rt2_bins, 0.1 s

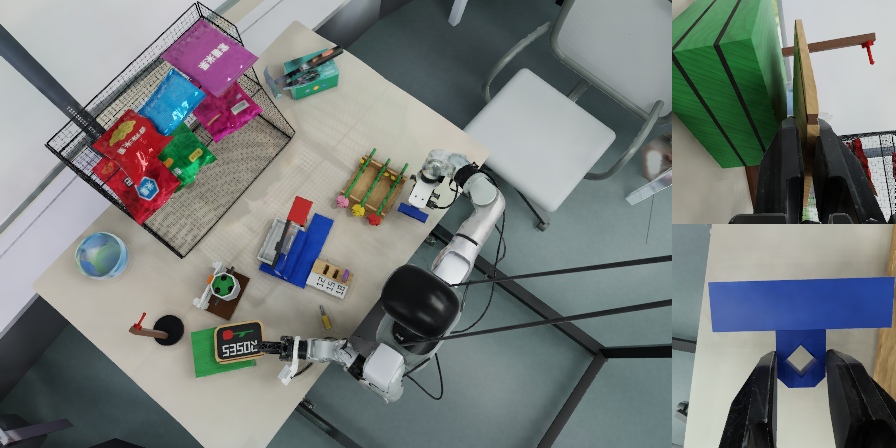R 165 -313 56, -7 35 -93, 99 16 -2, 26. L 274 282 86, 84 54 -3, 10 -11 99, 5. Camera 93 189 1331, 17 -23 -96, -80 -60 0

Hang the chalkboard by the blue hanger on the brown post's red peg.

0 128 128 128 128 128 128 255 130 124 130 135 133 131 255
